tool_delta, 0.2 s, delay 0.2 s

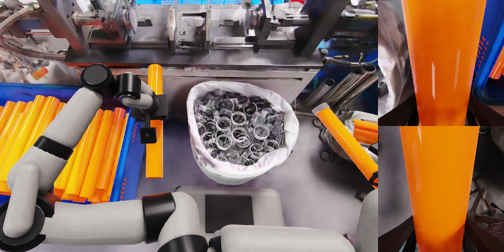R 613 703 104, 5 100 2, 91 -5 40, 45. L -129 574 284, -1 100 8, -100 -1 -4, 45. Camera 1131, -3 92 40, 100 3 0

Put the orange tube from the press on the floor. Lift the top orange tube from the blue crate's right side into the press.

R484476622500500503456 L504482502484508529455
